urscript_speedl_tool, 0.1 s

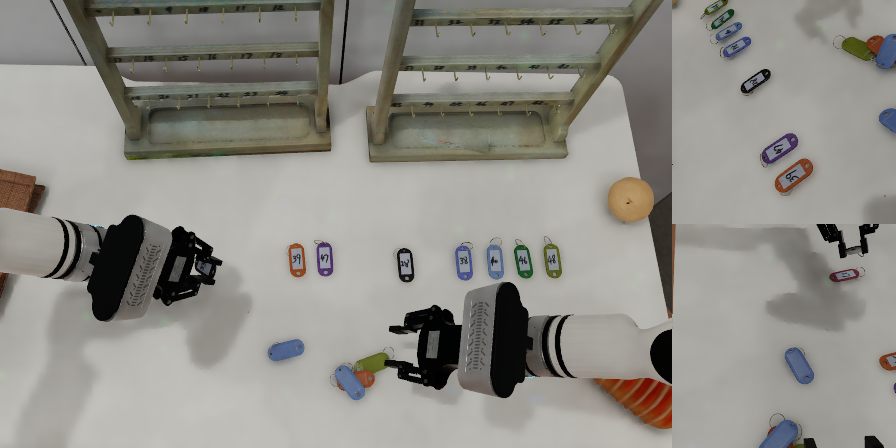R 108 754 137, -64 76 13, 16 -4 99, 36. L -124 764 231, 57 81 16, -33 40 -86, 21. Camera 866, 4 93 36, 100 -4 0

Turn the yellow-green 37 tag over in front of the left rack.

speedl(in_tool([-0.018, 0.010, 0.021, 0.01, -0.38, -0.32]), a=5) # right
rq_move(106) # right
speedl(in_tool([-0.033, 0.012, 0.024, -0.20, -0.29, 0.65]), a=5) # left
rq_move(191) # left
